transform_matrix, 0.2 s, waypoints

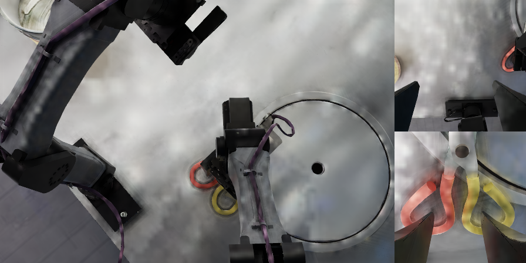R 204 57 13, -2 -1 -100, 3 -100 1, 55. L 276 273 312, 47 -1 -88, -3 -100 -1, 87. Camera 94 10 949, 15 17 -97, 75 -67 0
right matrix: 0.999 0.028 -0.020 0.204 0.028 -1.000 -0.013 0.057 -0.021 0.012 -1.000 0.013; gripper: 0.055
left matrix: 0.884 -0.025 0.467 0.276 -0.025 -1.000 -0.007 0.273 0.467 -0.006 -0.884 0.312; gripper: 0.087

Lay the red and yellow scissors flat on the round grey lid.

right gripper: 0.056
left matrix: 0.883 -0.026 0.468 0.276 -0.026 -1.000 -0.006 0.273 0.468 -0.006 -0.884 0.313
